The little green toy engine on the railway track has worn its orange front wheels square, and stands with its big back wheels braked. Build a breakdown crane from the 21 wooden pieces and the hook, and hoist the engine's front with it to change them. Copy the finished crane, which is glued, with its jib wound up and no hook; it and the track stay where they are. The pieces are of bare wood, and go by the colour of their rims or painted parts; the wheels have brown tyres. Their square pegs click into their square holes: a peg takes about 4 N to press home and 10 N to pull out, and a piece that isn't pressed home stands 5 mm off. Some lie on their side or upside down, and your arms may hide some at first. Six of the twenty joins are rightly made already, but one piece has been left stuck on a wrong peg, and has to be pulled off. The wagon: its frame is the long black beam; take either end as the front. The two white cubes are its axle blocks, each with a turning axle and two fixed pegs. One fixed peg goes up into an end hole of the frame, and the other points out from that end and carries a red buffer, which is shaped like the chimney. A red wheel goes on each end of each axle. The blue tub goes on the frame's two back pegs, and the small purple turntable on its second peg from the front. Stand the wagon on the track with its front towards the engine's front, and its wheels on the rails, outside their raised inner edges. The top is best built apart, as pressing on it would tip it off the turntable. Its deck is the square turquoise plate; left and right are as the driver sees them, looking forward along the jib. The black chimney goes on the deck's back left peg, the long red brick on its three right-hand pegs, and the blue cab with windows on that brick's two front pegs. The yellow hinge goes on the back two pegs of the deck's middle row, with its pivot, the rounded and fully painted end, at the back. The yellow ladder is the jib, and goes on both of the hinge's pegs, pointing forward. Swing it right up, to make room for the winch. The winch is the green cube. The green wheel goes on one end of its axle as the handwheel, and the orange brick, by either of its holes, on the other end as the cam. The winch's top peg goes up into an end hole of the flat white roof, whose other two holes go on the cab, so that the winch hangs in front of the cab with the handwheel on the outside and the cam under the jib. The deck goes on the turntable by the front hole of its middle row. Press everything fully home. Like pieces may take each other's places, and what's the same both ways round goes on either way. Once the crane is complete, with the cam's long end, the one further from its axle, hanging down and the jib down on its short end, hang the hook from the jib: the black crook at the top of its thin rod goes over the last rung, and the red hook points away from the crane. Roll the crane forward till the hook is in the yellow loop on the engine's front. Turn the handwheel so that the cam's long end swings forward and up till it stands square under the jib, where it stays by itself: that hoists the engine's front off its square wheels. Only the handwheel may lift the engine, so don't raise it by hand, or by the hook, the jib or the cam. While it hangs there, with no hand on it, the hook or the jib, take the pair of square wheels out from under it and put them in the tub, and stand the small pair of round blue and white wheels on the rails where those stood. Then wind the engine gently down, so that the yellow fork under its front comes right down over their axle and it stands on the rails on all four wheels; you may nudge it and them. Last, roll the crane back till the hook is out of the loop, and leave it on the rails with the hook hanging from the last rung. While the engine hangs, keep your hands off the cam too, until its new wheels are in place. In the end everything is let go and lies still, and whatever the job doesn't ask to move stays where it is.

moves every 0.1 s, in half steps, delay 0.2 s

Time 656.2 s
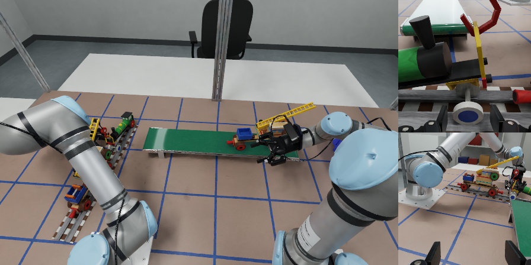C548 R554673371406531484481493598072 L383720417587547483481499402052

L488494501500500500520
L488494501500500500520
L490496501500500500511
L490496501
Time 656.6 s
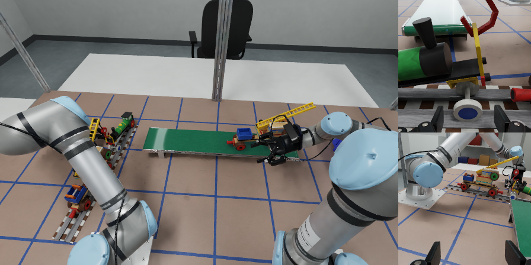C548 R554673371406531484481493598072 L381719418587547483481499402067

L490496501
L492496501
L492496501
L492496501
